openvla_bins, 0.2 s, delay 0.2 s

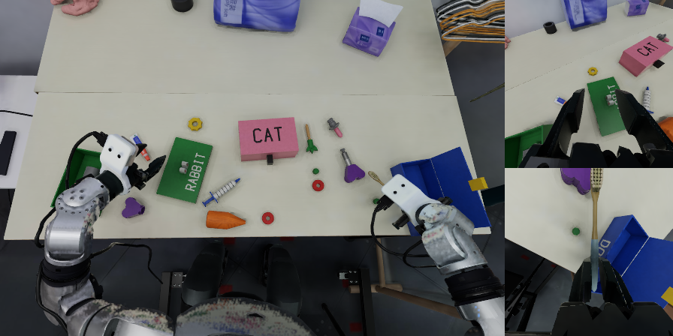R 350 84 622, 17 -5 98, 69 -71 -15, 10. L -211 -31 576, 42 -53 74, 85 51 -11, 45. Camera 691, 3 -27 -96

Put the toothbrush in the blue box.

144 128 130 130 140 149 0 128 128 128 128 128 128 140
